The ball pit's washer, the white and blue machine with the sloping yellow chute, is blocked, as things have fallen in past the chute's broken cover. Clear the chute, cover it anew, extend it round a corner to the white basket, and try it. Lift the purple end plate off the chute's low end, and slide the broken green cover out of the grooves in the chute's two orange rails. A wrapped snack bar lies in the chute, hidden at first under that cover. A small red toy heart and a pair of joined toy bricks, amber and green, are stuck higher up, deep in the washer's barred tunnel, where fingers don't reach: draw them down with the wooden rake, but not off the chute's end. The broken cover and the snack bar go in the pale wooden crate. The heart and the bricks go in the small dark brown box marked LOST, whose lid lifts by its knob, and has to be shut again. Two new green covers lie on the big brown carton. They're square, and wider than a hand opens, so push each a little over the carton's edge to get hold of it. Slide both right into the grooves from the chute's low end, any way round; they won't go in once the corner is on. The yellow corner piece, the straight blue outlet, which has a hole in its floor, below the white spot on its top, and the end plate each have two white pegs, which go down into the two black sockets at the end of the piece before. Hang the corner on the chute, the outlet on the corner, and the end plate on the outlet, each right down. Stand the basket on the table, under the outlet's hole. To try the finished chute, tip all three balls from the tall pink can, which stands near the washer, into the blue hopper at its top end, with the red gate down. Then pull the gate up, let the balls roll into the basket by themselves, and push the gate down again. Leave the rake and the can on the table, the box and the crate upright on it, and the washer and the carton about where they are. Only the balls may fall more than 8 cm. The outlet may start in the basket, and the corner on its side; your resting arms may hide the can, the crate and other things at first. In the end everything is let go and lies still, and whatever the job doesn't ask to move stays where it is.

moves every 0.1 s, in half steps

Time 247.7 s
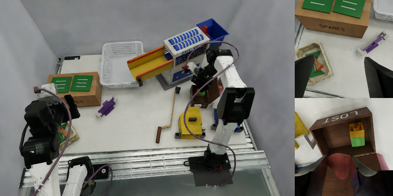C559 R574704384472596508536503593037 L414659335480543588598501522082

R493532478491496511500
R495534478491496511500
R493528482493496512500
R493522484493496512500
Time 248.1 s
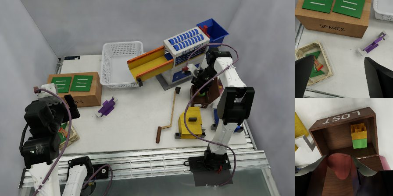C559 R575706384471596507536504593037 L414659335480543588598501522082

R493516484493496512500
R491514481493496512500
R491514479493496512500
R491514479493496512500
R491514479493496512500
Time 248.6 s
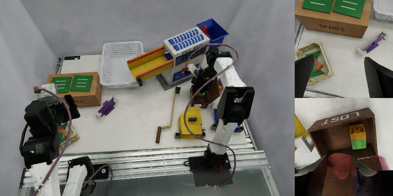C559 R575707384471595507536504593037 L414659335480543588598501522082

R491512479493496510500
R491512479491496509500
R493510482493496510500
R493506486496498508500
